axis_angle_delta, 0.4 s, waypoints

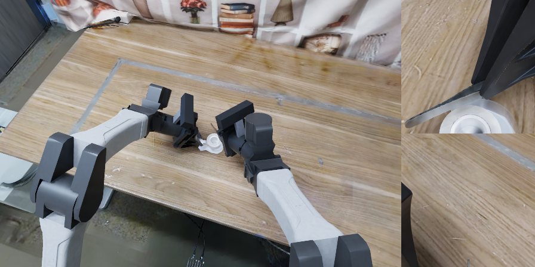R 517 41 62, 58 66 -48, 75 -66 0, 6. L 508 110 15, 26 -82 -50, -95 -31 1, 17. Camera 147 -4 733, 47 14 -87, 29 -96 0

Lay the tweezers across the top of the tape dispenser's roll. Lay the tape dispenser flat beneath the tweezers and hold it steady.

right position: -0.3 0.4 -1.4; rotation: 0.08 0.73 -0.68 1.5; gripper: 0.0
left position: 0.0 0.0 0.0; gripper: 0.0
